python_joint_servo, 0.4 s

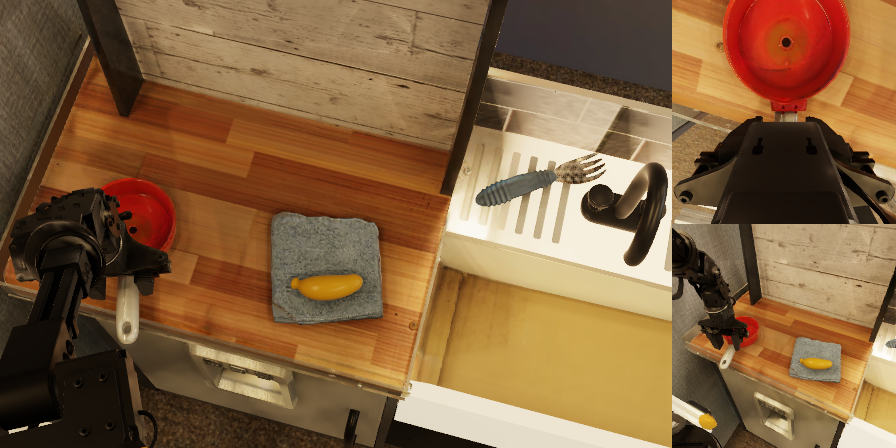R joints 29 5 43 4 42 8, 214 119 184, 1 1 -100, 33 -94 0, 33. Camera 16 -135 999, 34 9 -93, 26 -96 0
arm.servo_j([0.512, 0.090, 0.755, 0.062, 0.729, 0.131])
arm.gripper.move(0.033)

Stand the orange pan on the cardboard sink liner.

arm.servo_j([0.512, 0.133, 0.775, 0.065, 0.681, 0.132])
arm.gripper.move(0.000)
